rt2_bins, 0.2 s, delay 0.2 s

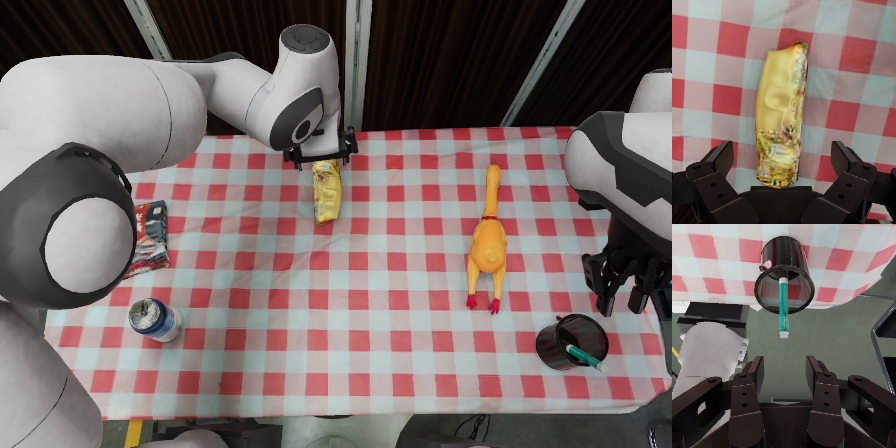R 284 -406 236, -64 -10 -76, 15 -99 0, 38. L 584 63 94, -2 -3 -100, -17 98 -3, 85. Camera 108 -2 899, 39 3 -92, 5 -100 -1

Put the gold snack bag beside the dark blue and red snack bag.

0 128 128 128 128 128 128 140 128 128 128 128 129 128 0
